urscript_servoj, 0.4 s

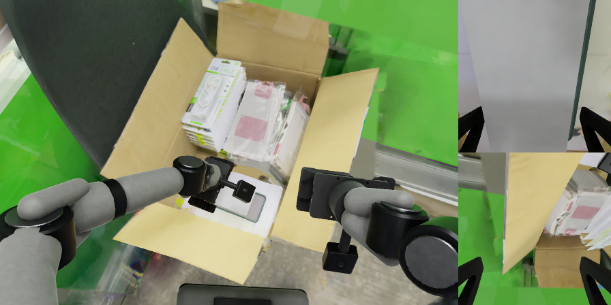R joints -111 67 -114 -132 -48 -6 -48, 337 -141 388, 53 -6 -85, 10 99 -1, 88. L joints -49 25 -84 -75 -9 24 -47, 412 88 73, -2 -6 -100, -94 33 0, 88. Camera 154 15 936, 39 4 -92, 5 -100 -3
servoj([-1.9433, 1.1630, -1.9819, -2.3078, -0.8294, -0.1056, -0.8323]) # right
rq_move(4) # right
servoj([-0.8576, 0.4431, -1.4658, -1.3167, -0.1500, 0.4124, -0.8250]) # left
rq_move(4) # left

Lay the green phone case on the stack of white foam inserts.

rq_move(1) # right
servoj([-0.8681, 0.4530, -1.4673, -1.3396, -0.1447, 0.4203, -0.8297]) # left
rq_move(0) # left
